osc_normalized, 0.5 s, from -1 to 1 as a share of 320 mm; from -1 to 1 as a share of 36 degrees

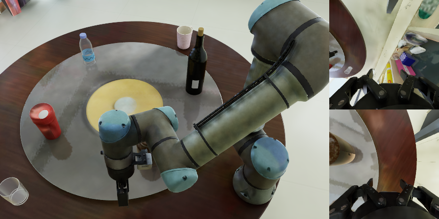R 457 -258 139, 3 15 -99, -5 99 14, 88. L 368 226 428, 49 -1 -87, 0 100 -1, 88. Camera 359 103 980, -5 -63 -77, -100 8 0

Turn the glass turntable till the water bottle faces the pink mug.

[-0.005, 0.006, -0.030, 0.005, 0.015, -0.006, -1.00, 0.000, 0.000, 0.000, 0.000, 0.000, 0.000, -1.00]
